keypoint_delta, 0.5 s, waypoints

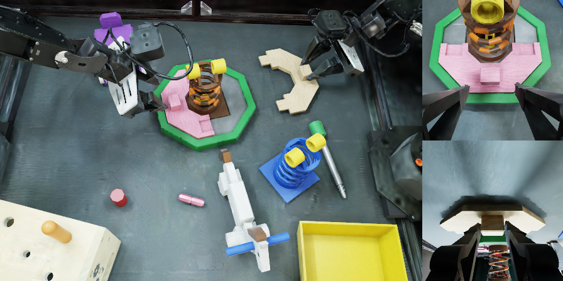R 254 666 508, -61 78 -16, 25 0 -97, 30. L -78 611 397, 63 76 17, 26 0 -97, 50. Camera 699, 4 90 44, 100 -5 0

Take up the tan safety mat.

R500506501508501470493501527 L500500500502500496499500504
